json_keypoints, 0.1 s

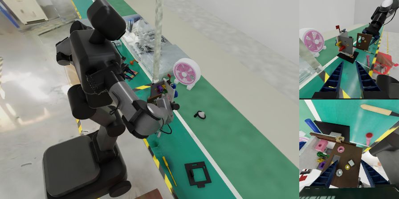R 258 -153 151, 12 73 -68, -96 -9 -28, 74. L 229 112 199, 56 -78 -27, -81 -59 2, 37. Camera -130 -892 1081, 31 62 -73, 90 -43 1
{"right": {"points": [243.1, -240.5, 231.7, 303.1, -149.0, 163.7, 212.9, -157.9, 137.5]}, "left": {"points": [162.3, 205.8, 231.6, 206.1, 95.0, 199.4, 252.6, 128.7, 198.1]}}

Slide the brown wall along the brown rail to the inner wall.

{"right": {"points": [247.4, -240.3, 229.7, 288.1, -150.6, 155.9, 236.5, -155.8, 140.9]}, "left": {"points": [162.3, 205.7, 231.6, 205.6, 94.6, 199.4, 253.1, 129.0, 198.1]}}
